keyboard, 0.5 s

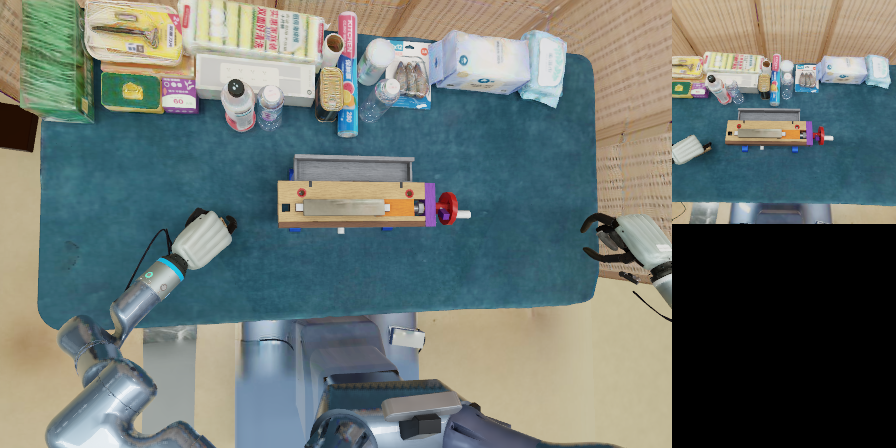R 673 708 0, -57 82 -8, -11 1 99, 30, tips -18 96 117, -36 120 140, -40 78 98, -55 78 85, -68 79 71. L -110 897 22, -13 96 23, 87 0 50, 96, tips -2 73 141, 11 154 148, 17 79 86, 33 80 75, 51 81 71. Camera 948, 20 98 4, 98 -20 0

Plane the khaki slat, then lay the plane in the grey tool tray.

R> z6 L> a2 f27 w4 z8
